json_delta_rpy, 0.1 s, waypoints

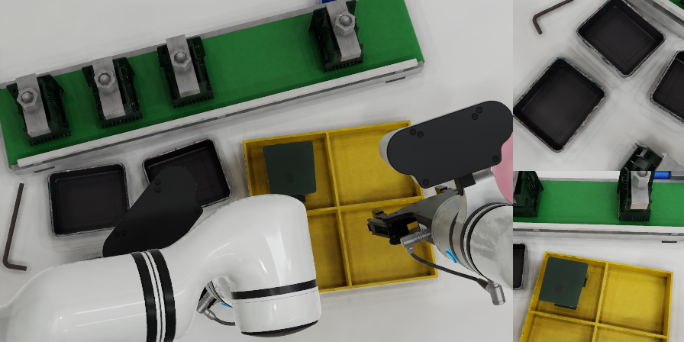R 291 -153 137, 33 4 -94, 14 -99 0, 61. L 284 51 84, 16 13 -98, 64 -77 0, 29. Camera 166 35 950, 23 -5 -97, -22 -97 0

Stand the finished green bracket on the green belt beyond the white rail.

{"right": {"position": {"x": 0.1, "y": 0.1, "z": 0.0}, "rotation": {"roll": 0.0, "pitch": 0.0, "yaw": 0.1}, "grip": 1.00}, "left": {"position": {"x": 0.0, "y": -0.2, "z": -0.2}, "rotation": {"roll": 0.1, "pitch": -0.2, "yaw": 0.0}, "grip": 0.52}}
